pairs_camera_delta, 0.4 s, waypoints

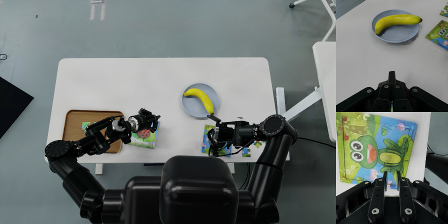R 220 169 1273, 0 33 94, -3 94 -33, 20. L -49 26 1226, 62 -17 77, 55 79 -27, 0. Camera 1296, 0 -32 -95

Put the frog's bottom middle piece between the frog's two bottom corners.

R: position x=-6 y=+5 z=+13 rotation rx=+0.3 ry=+3.1 rz=+9.1 | L: position x=+0 y=+0 z=+0
